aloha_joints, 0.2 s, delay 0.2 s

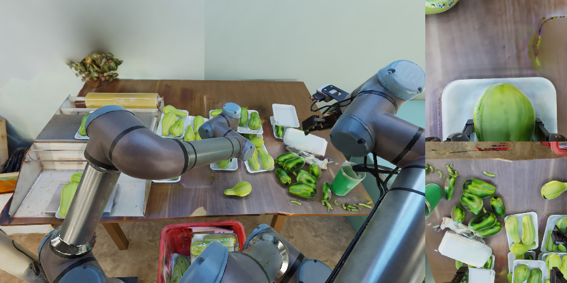R joints 44 -126 111 -94 -70 -40, 372 -370 420, 47 0 -88, 3 100 2, 88. L joints 43 -51 81 -118 -88 -41, 583 -105 36, 1 4 -100, 9 99 4, 65. Camera -128 -4 898, 69 -4 -72, -3 -100 3
[0.751, -0.887, 1.416, -2.060, -1.538, -0.710, 0.74, 0.768, -2.203, 1.933, -1.642, -1.228, -0.700, 1.00]

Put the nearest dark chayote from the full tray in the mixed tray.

[0.751, -0.930, 1.380, -1.982, -1.538, -0.711, 0.74, 0.768, -2.203, 1.933, -1.642, -1.228, -0.700, 1.00]
